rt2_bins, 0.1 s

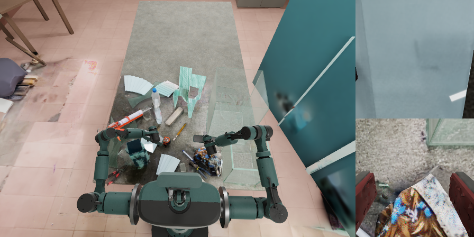R 464 -156 137, 40 -4 -91, -10 -100 0, 46. L 490 216 21, 11 11 -99, -35 -93 -14, 78. Camera -128 -9 1357, 53 3 -85, 3 -100 -1

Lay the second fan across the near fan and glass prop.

0 128 128 128 128 128 128 118 128 128 128 128 128 128 147
